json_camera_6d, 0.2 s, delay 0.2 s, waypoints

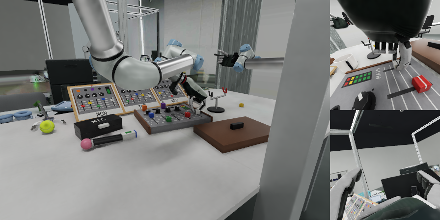R 475 -520 1621, -92 -38 -3, -2 -4 100, 94, tips 37 78 213, 34 190 206, 11 102 144, -14 105 142, -31 108 141. L 194 6 1085, 0 95 31, 92 -12 37, 28, tips -29 98 211, -31 140 212, -14 98 148, 10 103 143, 26 109 141. Camera 398, 0 -95 -31
{"right": {"position": [0.475, -0.520, 1.621], "rotation": [0.383, -0.923, -0.026, -0.021, -0.037, 0.999], "gripper": 0.094, "thumb": [0.037, 0.078, 0.213], "index": [0.034, 0.190, 0.206], "middle": [0.011, 0.102, 0.144], "ring": [-0.014, 0.105, 0.142], "little": [-0.031, 0.108, 0.141]}, "left": {"position": [0.194, 0.006, 1.085], "rotation": [-0.390, -0.286, 0.875, 0.921, -0.123, 0.370], "gripper": 0.028, "thumb": [-0.029, 0.098, 0.211], "index": [-0.031, 0.140, 0.212], "middle": [-0.014, 0.098, 0.148], "ring": [0.010, 0.103, 0.143], "little": [0.026, 0.109, 0.141]}}

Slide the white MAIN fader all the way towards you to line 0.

{"right": {"position": [0.475, -0.520, 1.621], "rotation": [0.383, -0.923, -0.026, -0.021, -0.037, 0.999], "gripper": 0.094, "thumb": [0.037, 0.078, 0.213], "index": [0.034, 0.190, 0.206], "middle": [0.011, 0.102, 0.144], "ring": [-0.014, 0.105, 0.142], "little": [-0.031, 0.108, 0.141]}, "left": {"position": [0.201, 0.012, 1.067], "rotation": [-0.392, -0.280, 0.877, 0.920, -0.120, 0.373], "gripper": 0.017, "thumb": [-0.029, 0.098, 0.211], "index": [-0.032, 0.141, 0.212], "middle": [-0.014, 0.098, 0.148], "ring": [0.010, 0.103, 0.143], "little": [0.026, 0.109, 0.141]}}
